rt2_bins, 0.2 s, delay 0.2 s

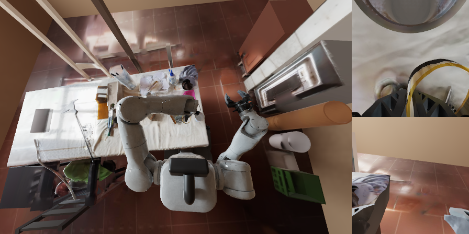R 459 -310 219, 93 24 -29, 26 -97 1, 79. L 348 -9 67, 1 0 -100, -97 23 -1, 3. Camera 147 9 870, 22 10 -97, 3 -100 -9

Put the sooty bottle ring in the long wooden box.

0 128 128 128 128 128 128 0 164 191 134 126 120 135 255
